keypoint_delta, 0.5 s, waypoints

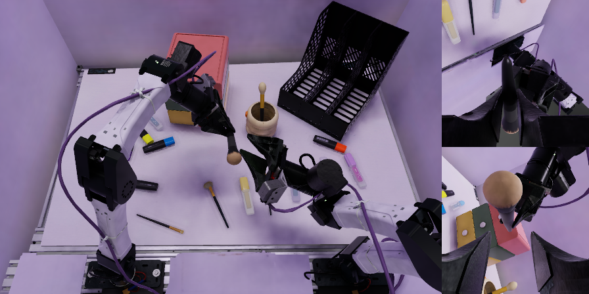R 44 690 428, -92 -23 32, 32 -91 27, 49. L 1 694 483, 72 69 -8, 69 -69 24, 17. Camera 942, -2 85 53, 100 3 0

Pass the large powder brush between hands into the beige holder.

R498495501498502500502494502 L504494503497500497521479505
